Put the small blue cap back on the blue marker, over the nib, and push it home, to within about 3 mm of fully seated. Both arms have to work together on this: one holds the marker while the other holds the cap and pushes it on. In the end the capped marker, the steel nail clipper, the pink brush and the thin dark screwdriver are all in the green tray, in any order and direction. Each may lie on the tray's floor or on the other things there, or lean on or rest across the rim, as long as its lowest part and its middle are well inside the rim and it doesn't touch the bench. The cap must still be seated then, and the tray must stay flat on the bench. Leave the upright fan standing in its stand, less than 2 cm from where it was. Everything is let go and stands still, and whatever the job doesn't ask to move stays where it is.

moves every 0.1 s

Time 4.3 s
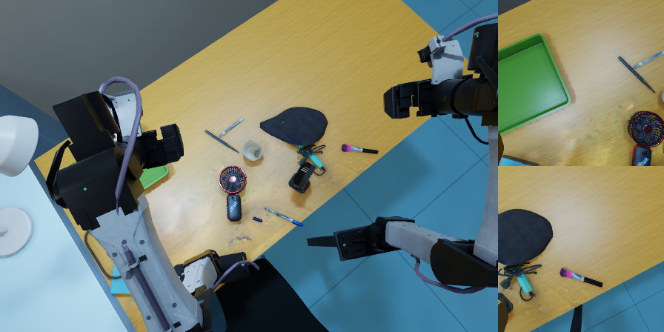C576 R583640323490587548598502518094 L448638298490585551598499521094

L511504501499498497495
L523509502497496494495
L533513501496494492491
L536515499495491492493
L536514495495488492491
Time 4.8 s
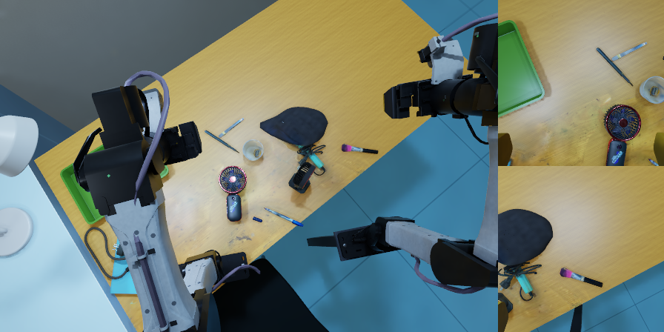C576 R583640323490587548598502518094 L459642300496588547597492523082

L535513492495487493494
L534512489496485493491
L533512488496485494494
L532512486496484495491
L531512485497484496494
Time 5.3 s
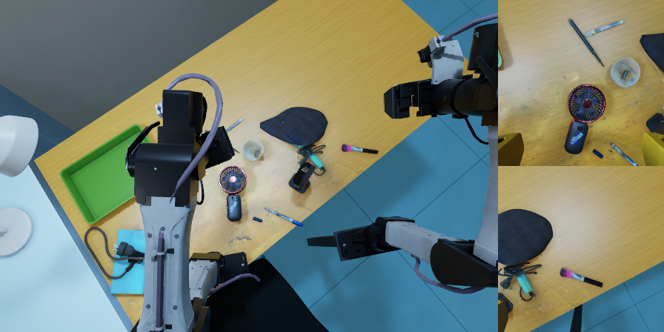C576 R583640323490587548598502518094 L474648297500592540594486532069

L529512483497484497491
L528512481498483497494
L526512480499483498491
L525512479499483498494
L524512478500483499491
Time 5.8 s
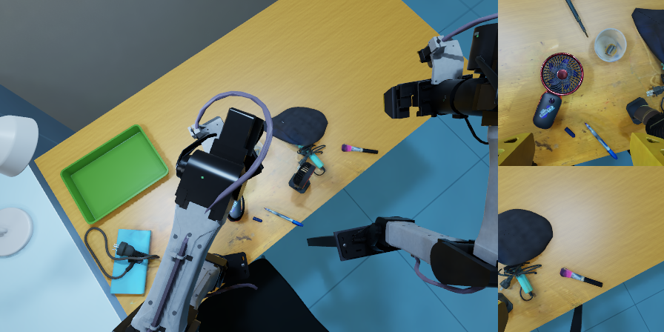C576 R583640323490587548598502518094 L490654290499594534588485544055

L523513478501483499494
L522515478502482500491
L521516479502482500494
L520517481503483501494
L520519482504483501500
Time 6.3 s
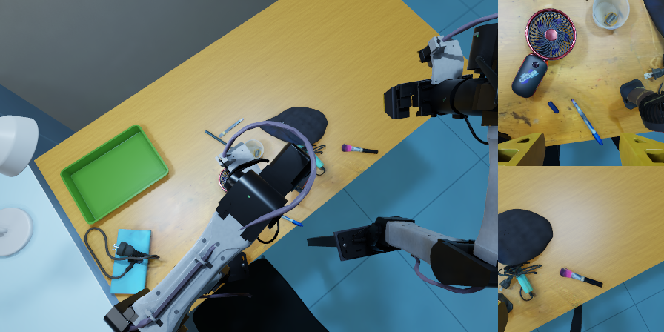C576 R583640323490587548598502518094 L503662278495595532581486556042

L520522484504484502500
L521524486505485502500
L521527489505486502500
L520528489505488503500
L518530491504489504500
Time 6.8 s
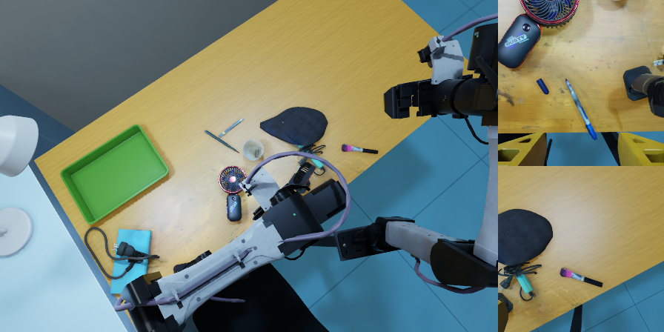C576 R583640323490587548598502518094 L514673271488594532575487565041

L517532492503491505500
L514535494502492506500
L513536495501494507500
L507524498501495505500
L505523500500497505500
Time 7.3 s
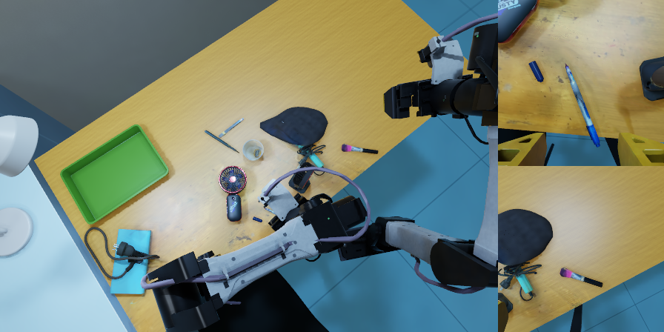C576 R583640323490587548598502518094 L520685268479593529571493571041

L505522500500498505500
L504525499499499506500
L502519499499500505500
L501515499500500503500
L502514499500500503500
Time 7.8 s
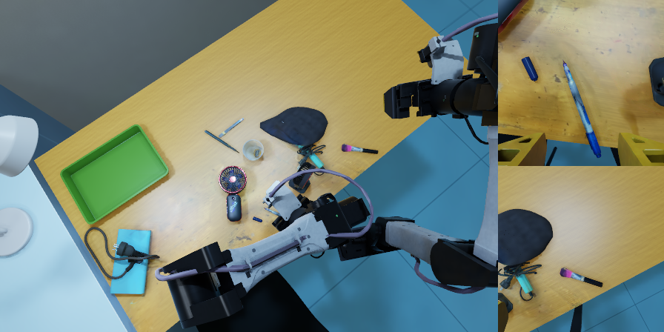C576 R583640323490587548598502518094 L521692268475593528570498572041

L501515498499500504500
L501514498499500504500
L501513498
L501512498499500502500
L500512497499500503500
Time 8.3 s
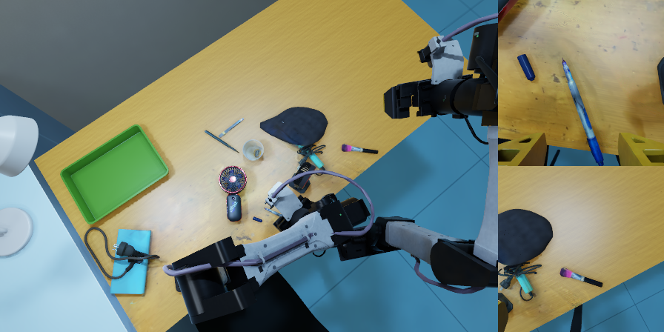C576 R583640323490587548598502518094 L522696268472592527569500572041

L500511497499500503500
L500509497
L500506498
L500505498
L500505498
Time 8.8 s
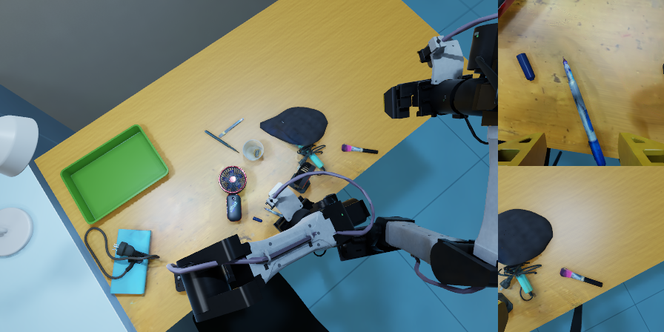C576 R583640323490587548598502518094 L522698268470592526569502572041

L500504498
L500502499
hold
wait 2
L497512500499501500500
L495523500499502501500
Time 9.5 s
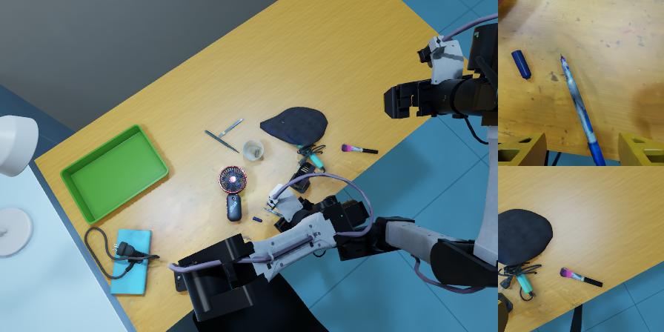C576 R583640323490587548598502518094 L522701268471592526569501572041

L493519499499502502500
L493518500499502502500
L496517503
L495518503
L494513502499502502500
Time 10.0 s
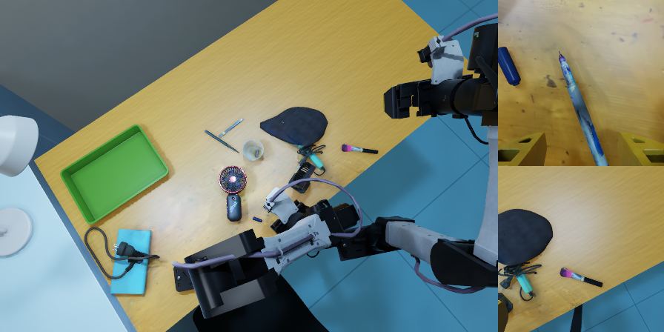C576 R583640323490587548598502518094 L521710267471592526570502571041

L496510503
L497509504
L496509504
L495506504
L496506505
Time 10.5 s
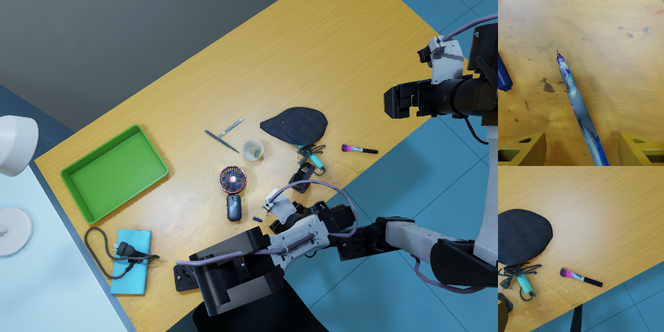C576 R583640323490587548598502518094 L520714267471592526571502570041

L498506506
L498507506
L497505505
L497502505
L497502504
L497502504
L497502504
L497502504
L497502504
L497502504
L497502504
L497502504
L497502504
L497502504
L497502504
L497502504
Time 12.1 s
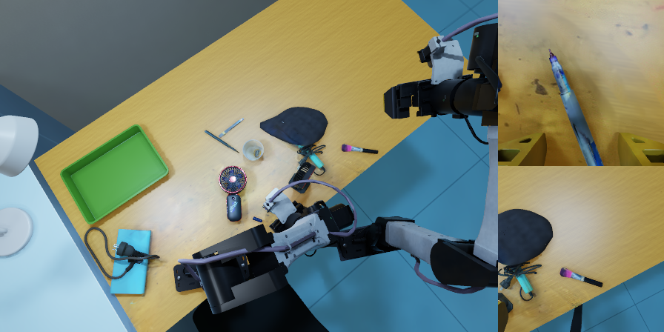C576 R583640323490587548598502518094 L521716267471592526571502570041

L497502504500500500460
L497502504500500500460
L493502502499500502484
L494502501499500502494
L494502501499499502494
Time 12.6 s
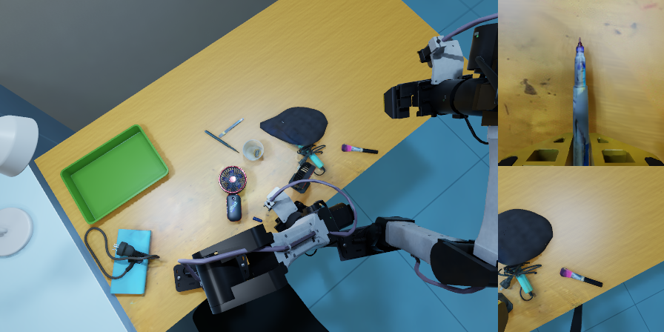C576 R583640323490587548598502518094 L522716268473592528572500569007

L494502501499499502494
R491502501500497500495 L496487499
R482504501500494500495 L498472497498499502494
R477505501500493500500 L505463498
R475505501500493500494 L511456499499502492494
R473505500500493499494 L505452495497504491494
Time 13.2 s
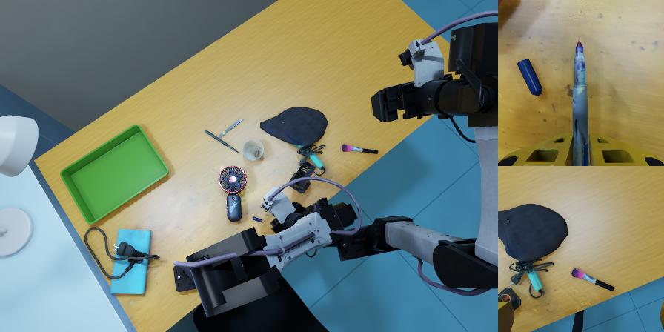C576 R574642323484588545596503529085 L517707265465591522572511569007

R475505500501494499500 L499454492495506492494
R471506498501493499495 L494462489492508491494
R467507496501492499495 L487469486489510492494
R463506492501491499493 L480475482486512492494
R464506491501491499495 L474482477485514493494
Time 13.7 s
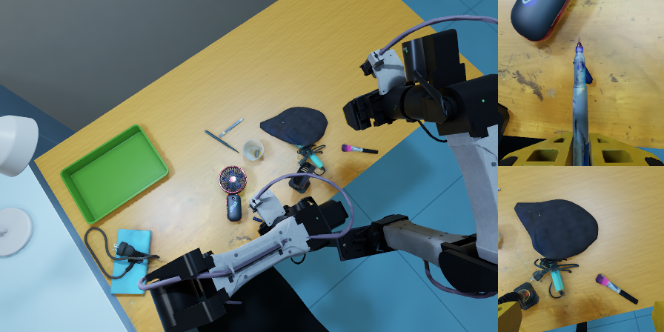C576 R559646321477588541590503544076 L509695260472595513579515560007

R465506489501491499492 L471487476483516492494
R465506487502491500494 L472489477482518490494
R466506485502491500492 L476491487482519488494
R467506483502491500494 L480493495482521487494
R468505482503491500492 L484494511485522486494
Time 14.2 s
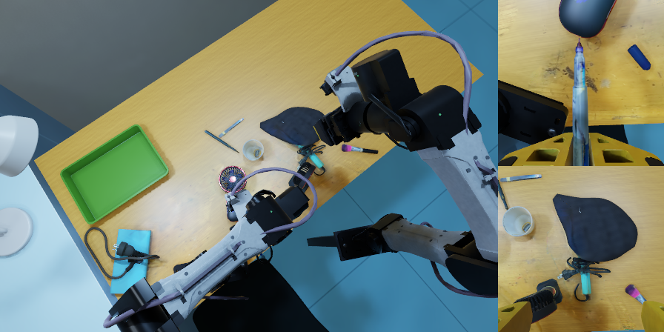C576 R544650315471589537582503558064 L498693255482598496587518546007

R469505480503492500495 L486495522488523485494
R470506478503492500493 L487495530492522486494
R472506478503492501494 L490495535496521487494
R474508477503492501492 L490493540500519487494
R475508476503492501494 L487492542503517487494
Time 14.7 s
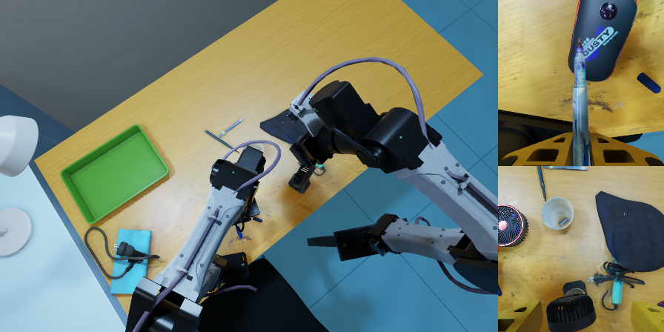C576 R528656304466589531569502572051 L488694266494598483595511529007

R476510475503493501493 L481492538504516487494
R477511475503493502495 L477492536505517487494
R480514475503493502493 L473491532507518486494
R482515475503493502495 L471490529510519485493
R484516474503494502500 L468489524512521485494
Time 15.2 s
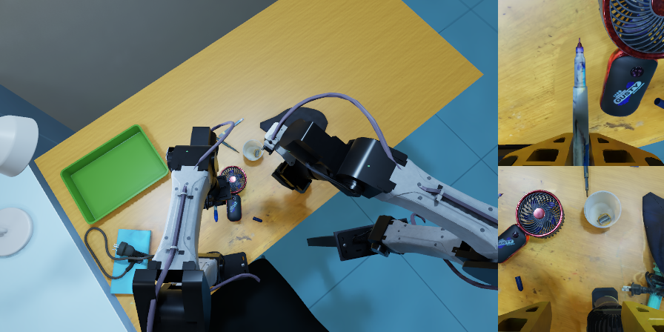C576 R517665292461588526558502582040 L474694276507598484598496518007

R485517474503494502500 L467487521515523484494
R488518474503494502500 L467486516518525485494
R490519475503495502500 L468484512521526486493
R492521475503495502500 L471482508524527488494
R494523475503495502500 L473480506527527490493
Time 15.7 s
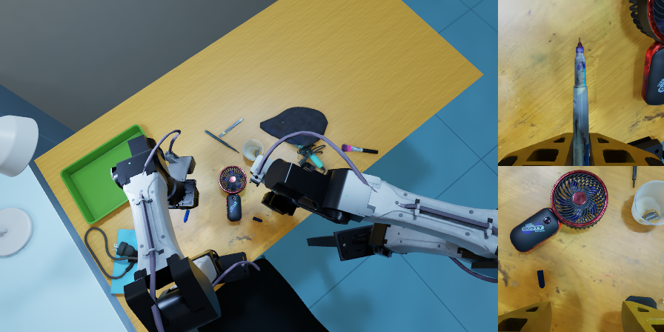C576 R511675281457588522548502588040 L460693276522597494597477499007

R497524476502495502500 L480479505526524494493
R499525477502496502500 L487479506525521497493
R501526479502496502500 L492481505522518498493
R503526480502496502500 L493482504519514499493
R504515488502498502500 L497485504515510500493
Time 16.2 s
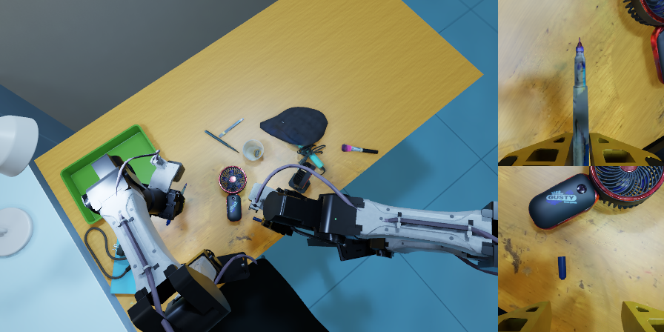C576 R511691269456588517539502592040 L453690275529595511593475473007

R504512490503499502500 L498486503513509500493
R503510491503499504500 L498486503513508500493
R504512490502498503500 L497487502512507500493
R504508494 L499488503511505501493
R502504496502500503500 L500488503510505501493
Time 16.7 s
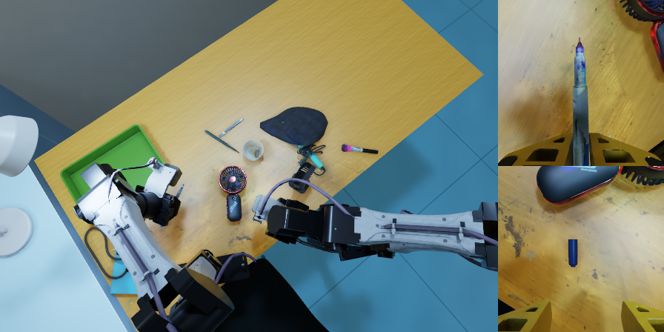C576 R513698265455588515535501594040 L451688274530594517591478464007

R502503496502500503500 L501488502510504501493
R503503496502500503500 L501489502509504501493
R502502497502500503500 L501490502508503500493
R501500498502500503500 L501490502508503500493
R500500498502500503500 L501491502508502500493
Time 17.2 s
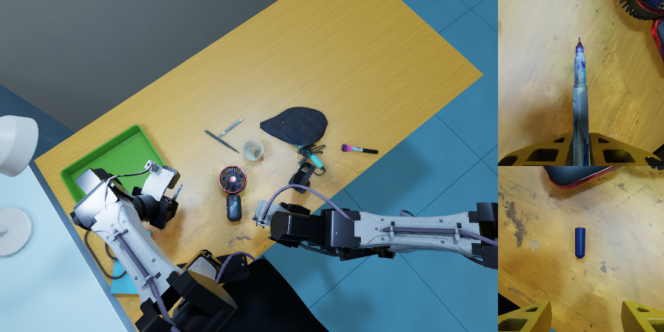C576 R514702262454588514533502594040 L449687273530593521590480460007

R501500498502500503500 L502491502507502500493
R501500498502500503500 L502490502507502500493
R500497500502501503500 L503490503507502501493
R498495501502501503500 L503491503506501501493
R497493502502501503500 L503491503506501501493
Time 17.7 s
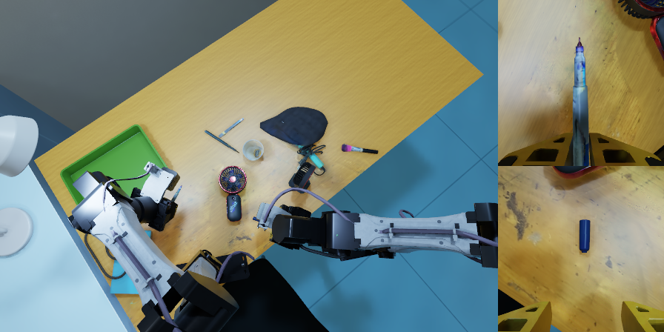C576 R515704261454588514532502595040 L449687273530593523589482458007

R498493502502501503500 L503492504505500500493
R498493502502501503500 L502493503504500500493
R498493502502501503500 L501495502
R498495502502501503500 L500497502
R499497502 L499498501
